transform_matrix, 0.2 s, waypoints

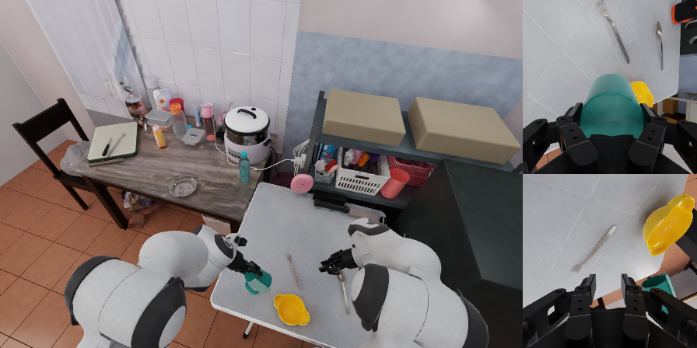R 418 -267 167, 0 67 -74, -86 38 34, 32. L 353 30 166, -7 -64 -77, -22 -74 64, 68. Camera -47 -11 1188, 69 4 -72, 10 -99 3
right matrix: -0.508 -0.861 0.003 0.418 -0.636 0.377 0.674 -0.267 -0.581 0.340 -0.739 0.167; gripper: 0.032
left matrix: 0.972 -0.224 -0.075 0.353 -0.219 -0.738 -0.638 0.030 0.088 0.637 -0.766 0.166; gripper: 0.068

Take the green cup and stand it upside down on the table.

right matrix: -0.741 -0.672 -0.002 0.409 -0.592 0.651 0.476 -0.300 -0.319 0.353 -0.880 0.138
left matrix: 0.968 -0.238 -0.083 0.332 -0.252 -0.904 -0.345 0.033 0.007 0.355 -0.935 0.134; gripper: 0.028
